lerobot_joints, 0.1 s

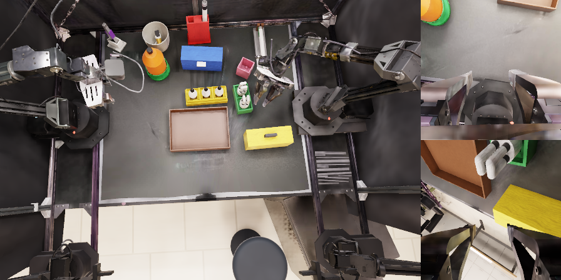R joints -41 -18 53 53 70 16, 6 -214 156, -60 47 -65, -8 -84 -54, 38. L joints 7 -39 32 2 87 -5, 33 282 253, 3 -15 -99, -99 -15 0, 47. Camera -287 -21 1020, 19 -1 -98, -6 -100 0
{"right_j1.pos": -41.1, "right_j2.pos": -18.1, "right_j3.pos": 53.2, "right_j4.pos": 52.8, "right_j5.pos": 70.3, "right_j6.pos": 16.3, "right_grip.pos": 55, "left_j1.pos": 6.6, "left_j2.pos": -39.1, "left_j3.pos": 32.4, "left_j4.pos": 1.9, "left_j5.pos": 86.6, "left_j6.pos": -4.7, "left_grip.pos": 68}

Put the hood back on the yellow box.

{"right_j1.pos": -36.1, "right_j2.pos": -19.4, "right_j3.pos": 49.7, "right_j4.pos": 47.3, "right_j5.pos": 70.1, "right_j6.pos": 14.3, "right_grip.pos": 55, "left_j1.pos": 6.6, "left_j2.pos": -39.1, "left_j3.pos": 32.4, "left_j4.pos": 1.9, "left_j5.pos": 86.6, "left_j6.pos": -4.7, "left_grip.pos": 68}
